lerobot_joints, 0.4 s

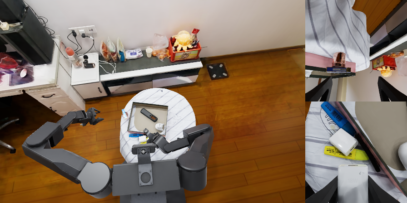R joints -40 29 100 -131 -29 -61 72, 232 -34 103, 29 30 -91, 68 -73 -2, 37. L joints 76 -61 -112 76 -121 37 4, 440 326 114, 29 -57 -77, 89 45 0, 64. Camera -14 -35 1238, 43 -3 -90, -8 -100 -1
{"right_j1.pos": -39.9, "right_j2.pos": 28.8, "right_j3.pos": 100.5, "right_j4.pos": -130.9, "right_j5.pos": -29.2, "right_j6.pos": -61.3, "right_j7.pos": 72.2, "right_grip.pos": 37, "left_j1.pos": 76.4, "left_j2.pos": -61.1, "left_j3.pos": -112.4, "left_j4.pos": 76.2, "left_j5.pos": -120.8, "left_j6.pos": 37.5, "left_j7.pos": 4.0, "left_grip.pos": 64}

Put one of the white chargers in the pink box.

{"right_j1.pos": -54.4, "right_j2.pos": 24.6, "right_j3.pos": 91.2, "right_j4.pos": -110.9, "right_j5.pos": -55.1, "right_j6.pos": -22.2, "right_j7.pos": 61.4, "right_grip.pos": 0, "left_j1.pos": 76.4, "left_j2.pos": -61.1, "left_j3.pos": -112.4, "left_j4.pos": 76.2, "left_j5.pos": -120.8, "left_j6.pos": 37.5, "left_j7.pos": 4.0, "left_grip.pos": 65}
